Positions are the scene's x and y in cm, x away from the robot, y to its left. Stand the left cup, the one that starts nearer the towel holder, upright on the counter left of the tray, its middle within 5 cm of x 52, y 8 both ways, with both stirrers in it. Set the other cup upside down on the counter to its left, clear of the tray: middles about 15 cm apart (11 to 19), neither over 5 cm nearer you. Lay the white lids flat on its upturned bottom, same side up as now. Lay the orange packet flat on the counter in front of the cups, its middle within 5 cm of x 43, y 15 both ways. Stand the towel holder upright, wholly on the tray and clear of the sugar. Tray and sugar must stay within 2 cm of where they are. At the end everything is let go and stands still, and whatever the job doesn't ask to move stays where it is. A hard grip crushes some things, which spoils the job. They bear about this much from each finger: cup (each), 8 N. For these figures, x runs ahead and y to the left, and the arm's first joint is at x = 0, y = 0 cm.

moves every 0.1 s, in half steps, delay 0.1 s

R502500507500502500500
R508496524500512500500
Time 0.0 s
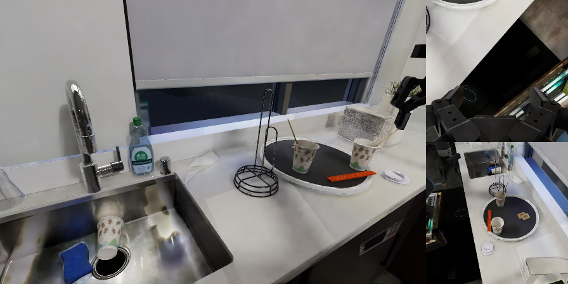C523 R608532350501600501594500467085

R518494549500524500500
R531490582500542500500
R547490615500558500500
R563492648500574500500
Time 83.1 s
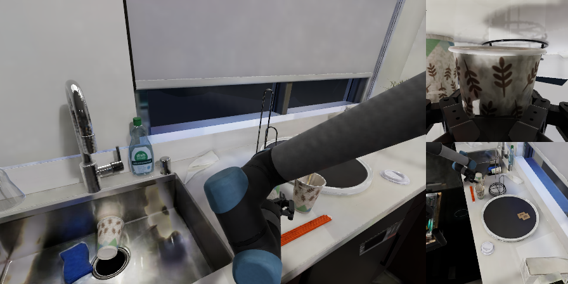C523 R540589374530519594405500530069

R499512501
R500512500
R500510500
R500510500
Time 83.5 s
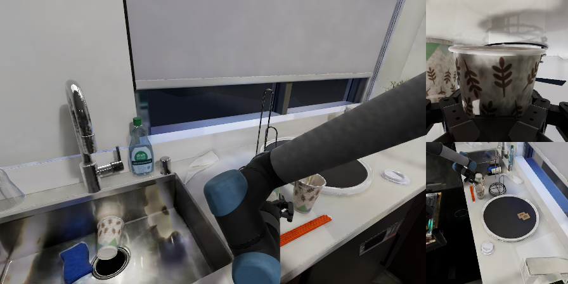C523 R540591374529519594405500530069

R500508500
R500508500
R500508500
R500508500
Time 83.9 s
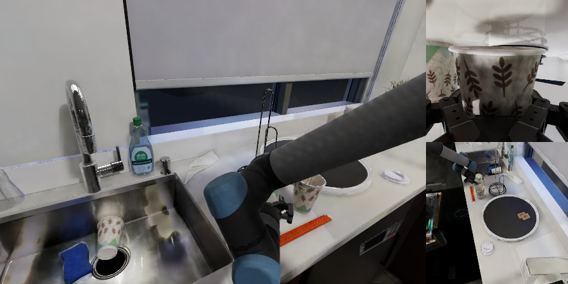C523 R540592374530519594405500530069

R500508500
R500508500
R499508501
R499508501
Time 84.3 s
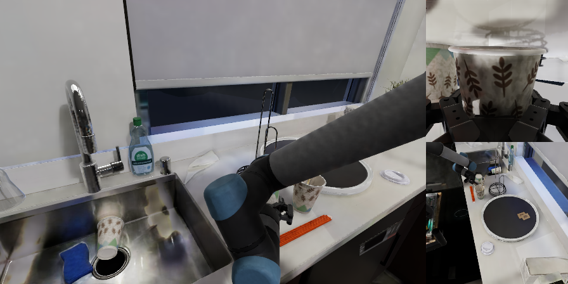C523 R540593374530519594405500530069

R499506501
R500504500
hold
hold
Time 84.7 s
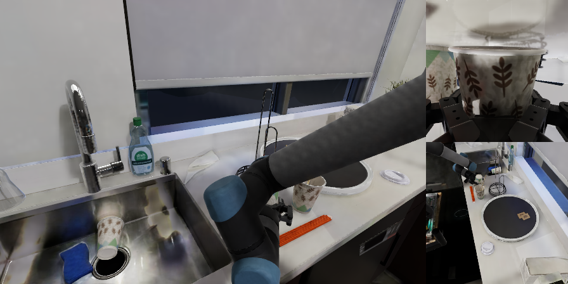C523 R540594374529519594405500530069

hold
R500500500501500501516
R500500500500500500516
R500500500500500500516
R500500500500500500516
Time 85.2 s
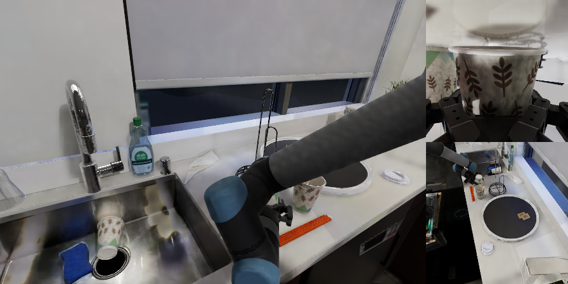C523 R540594374529519594405500530073

R500500500500500500509
hold
hold
hold
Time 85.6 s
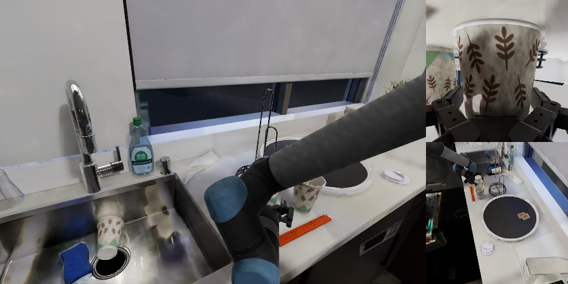C523 R540594374529519594405500530085

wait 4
R495484482
R488468465
R484440440
R483416420
R494394414
R506378413
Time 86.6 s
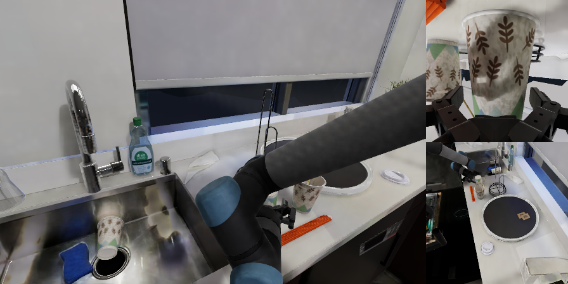C523 R539589368529519594405500530085

R523368421
R538362432
R549358439
R557358443
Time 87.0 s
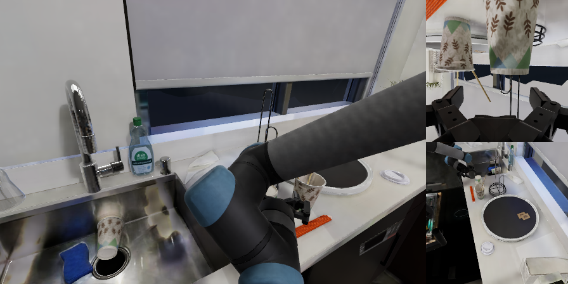C523 R541574358529519594405500530085

R560362446
R560368449
R545402462
R531432474
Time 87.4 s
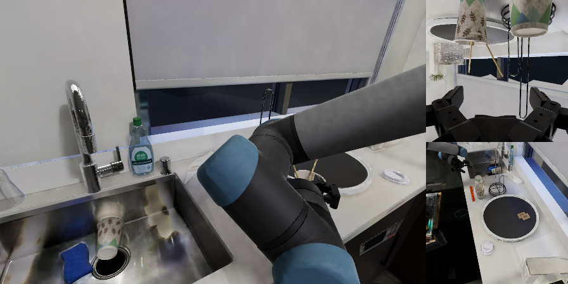C523 R547558352529519594405500530085

R518460486
R510478492
R506488497
R504492498
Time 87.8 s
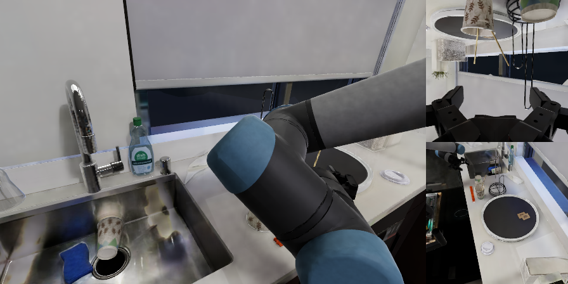C523 R550552350529519594405500530085

R501496499
hold
hold
hold
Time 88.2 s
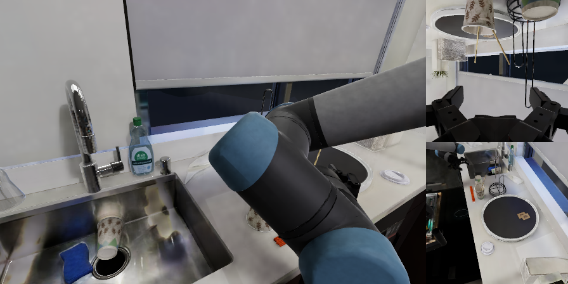C523 R550551349529519594405500530085

hold
R499502504
R498506514494500497500
R493510529487498496500
R490516547479494497500
R485522567470490494500
R483526584462486495500
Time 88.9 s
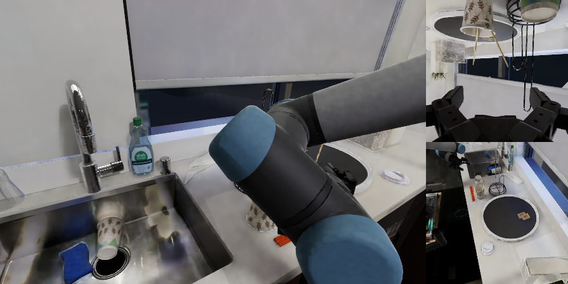C523 R550552352529522593404502529085

R480526600456482495500
R477522612453476495500
R475516620450472498500
R475508626452464500500
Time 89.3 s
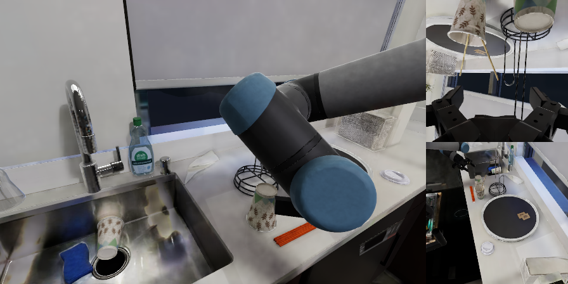C523 R547556363523538590403509521085

R475496629452460502500
R478482629456454504500
R479466627461448508500
R485448624468444509500
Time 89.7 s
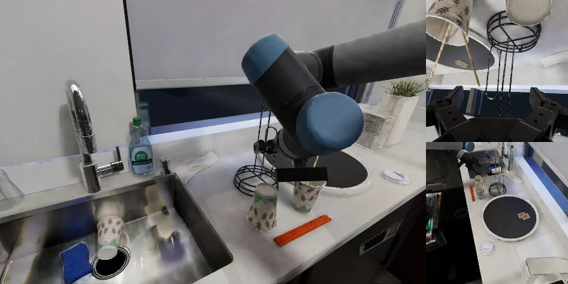C523 R544556378509556582401511504085

R490432618474440511500
R496416609482440514500
R501404600491440513500
R507394590498440514500
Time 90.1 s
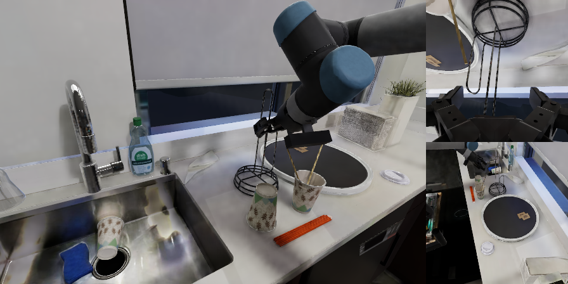C523 R543550392488566574403506479085

R514386580504442514500
R518384570508446512500
R521386557511450512500
R522392547513456512500
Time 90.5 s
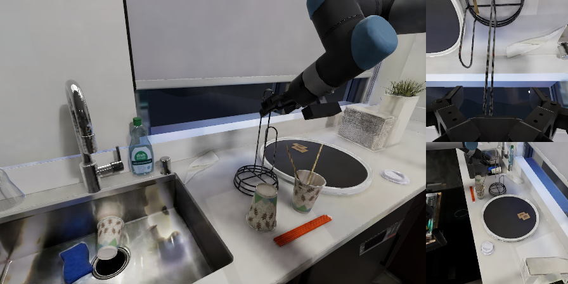C523 R544537402467565568410501456085

R522404536515464511500
R520420526513470509500
R515440519510480507500
R511460512507486504500
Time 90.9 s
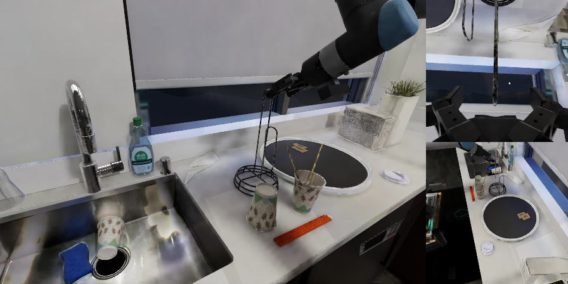C523 R546526407453560565419499442085

R506476508504492501500
R504486504
R503492503
R503494503
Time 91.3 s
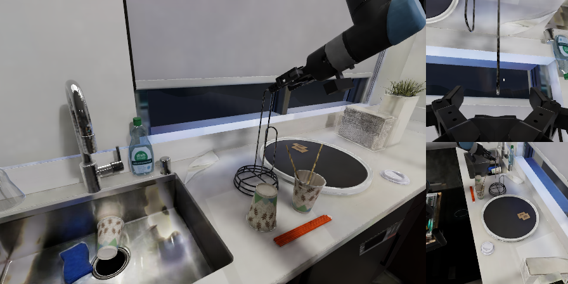C523 R547522408450558564421500438085

R501496501
R500496503
hold
hold
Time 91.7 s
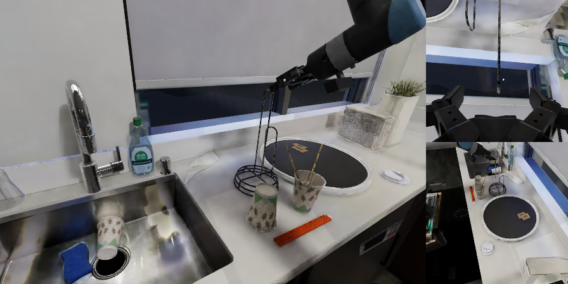C523 R547522408449558564422500438085

hold
hold
hold
hold
R495508506500500500479
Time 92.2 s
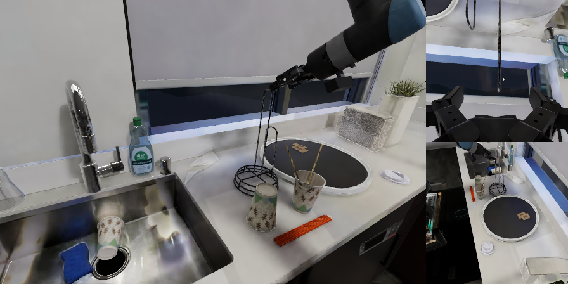C523 R547522408449558564422500438085

R492514512500500500479
R488518516500500500479
R485520519
R483518519500500500487
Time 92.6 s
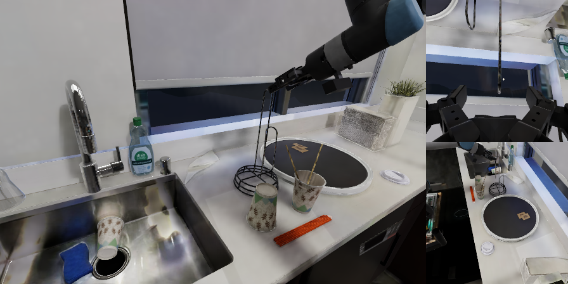C523 R547523409449558564422500438070

R484518518
R485516516
R487516515
R488514513
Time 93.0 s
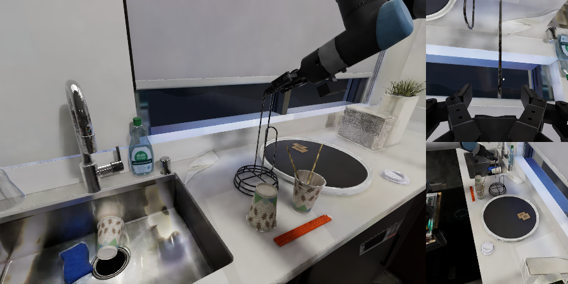C523 R545525411449557564422500438064

R488512513
R489512512
R491510510
R491510510
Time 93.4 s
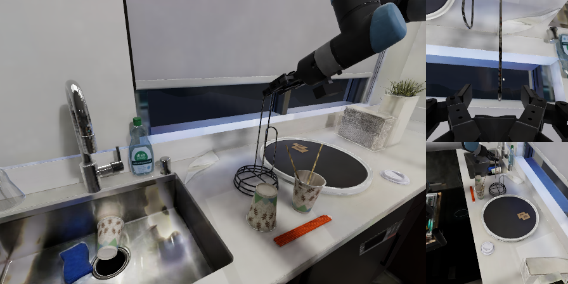C523 R544526413449557564422500438064

R492510509
R490508508
R492508506
R492508506
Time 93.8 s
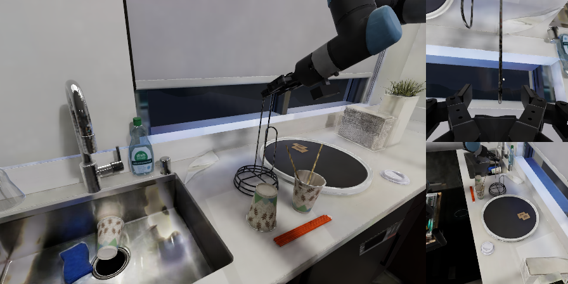C523 R543527414449557564422500438064

R493506505
R495506506
R495506506
R495506506
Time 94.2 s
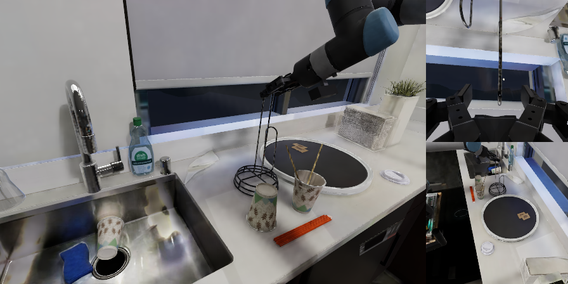C523 R542528415449557564422500438064

R495508506
R493508505
R493508505
R493506505
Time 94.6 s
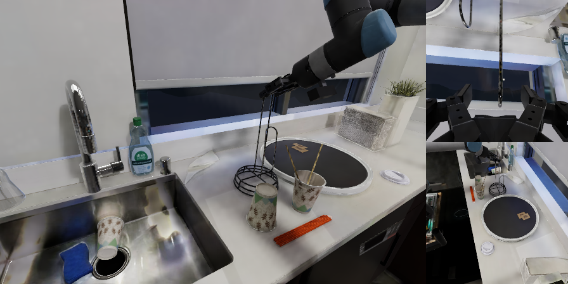C523 R542528415449557564422500438064

R494506503
R494504503
R496504502
hold
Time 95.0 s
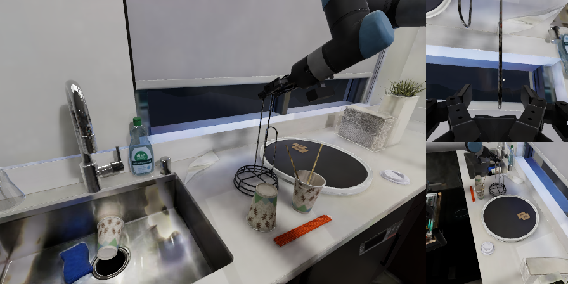C523 R541529416449557564422500438064

hold
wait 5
R501498501500500500460
R501498501500500500460
R501500501500500500460
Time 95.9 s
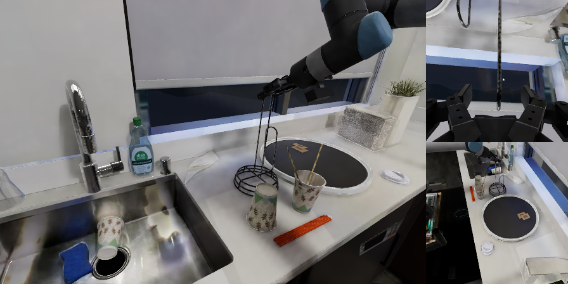C523 R541529416449557564422500438064

R501500499
R501500499500500500460
R501500499500500500460
R501500499500500500475
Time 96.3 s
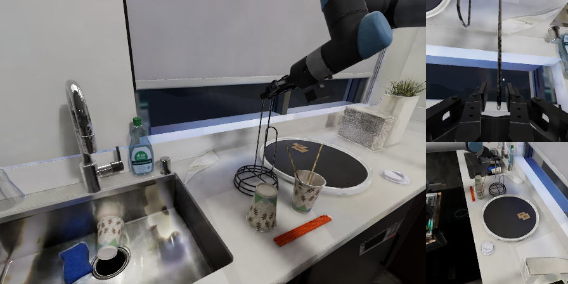C523 R541529416449557564422500438024

R501500499500500500476
R500500500500500500480
R500500500500500500492
R500498500500500500495
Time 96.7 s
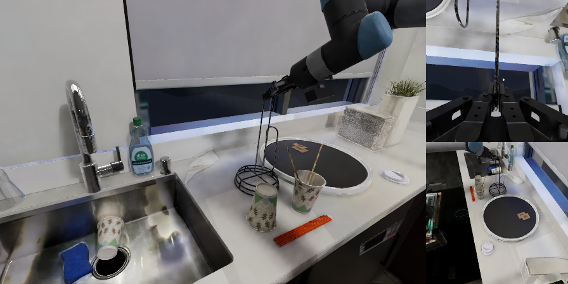C523 R541529416449558564422500438005

R500498500500500500495
R500498500500500500495
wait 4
R500474500
R500452500
R497418506
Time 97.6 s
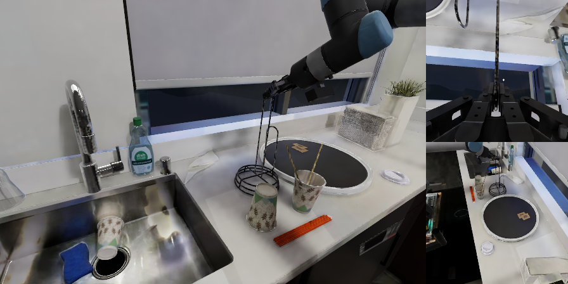C523 R541528416449558564422500438005

R495390509
R486380522
R478380534
R479410529
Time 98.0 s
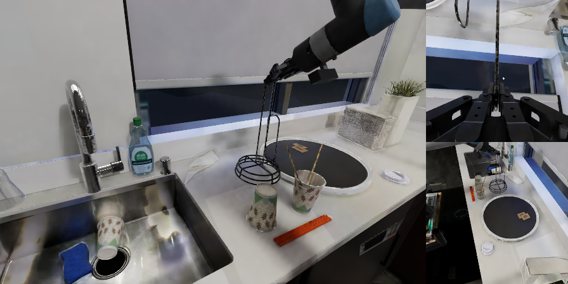C523 R541516417449557564422500438005

R483442522
R488470513
R492488506
R494498503
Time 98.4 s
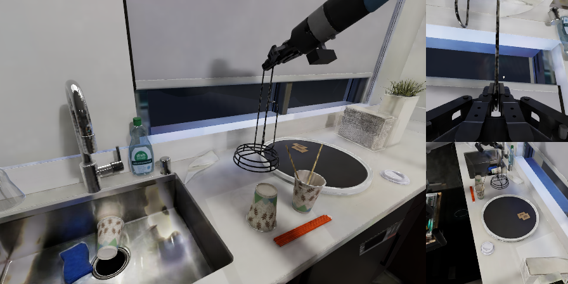C523 R539507420449557564422500438005

R496502502
hold
hold
hold
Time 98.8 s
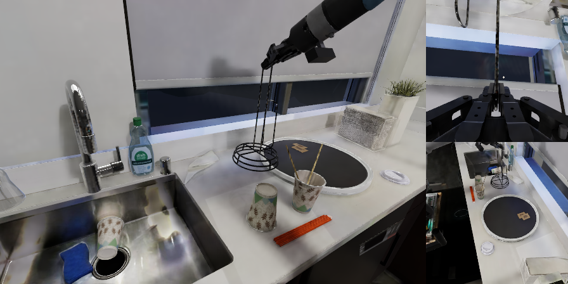C523 R538507420449558564422500438005

hold
hold
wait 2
R501496499
R538500518500508500495
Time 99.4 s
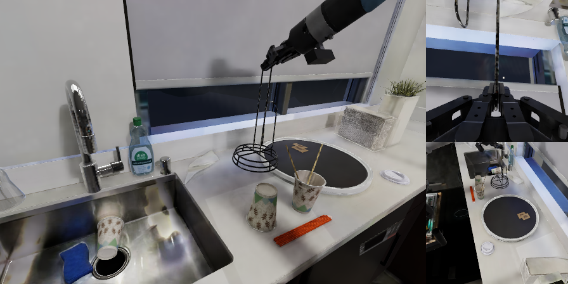C523 R538507420449558564421500438005

R632514563500530500495
R755532606500560500495
R737532599500556500495
R689524574500544500495
R744534573500556500495
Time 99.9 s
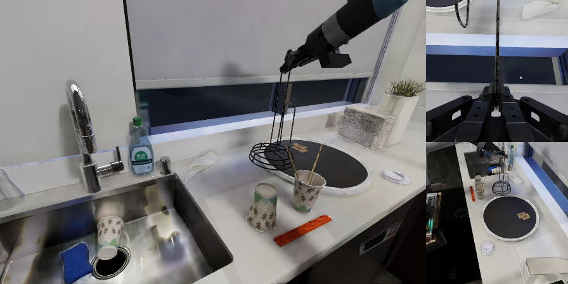C523 R559510430461558572412500452005

R788540566500564500495
R749534553500556500495
R727530538500550500495
R651520521501534501495
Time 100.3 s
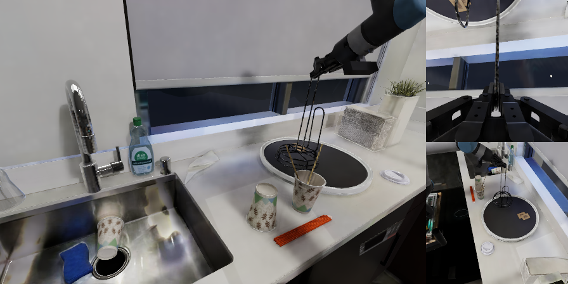C523 R588514438479558579404500474005

R594512509501522501495
R553506504500512500495
R526502502500506500495
R513500501
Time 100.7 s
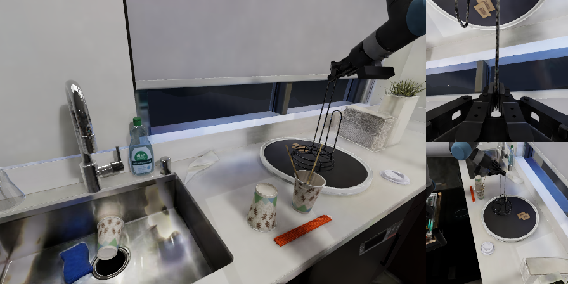C523 R602516440487558581401500485005

R507500501
hold
hold
hold
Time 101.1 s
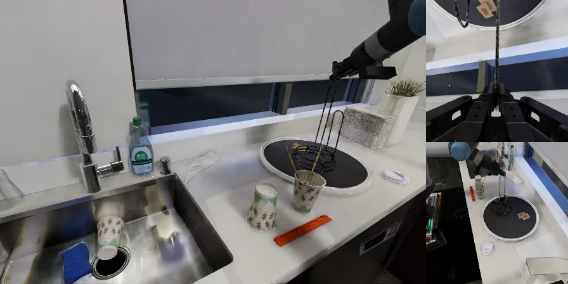C523 R604516440488558581401500485005

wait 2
R497504500
R497510500
R497514500
R497518500
R497518500
R497516500
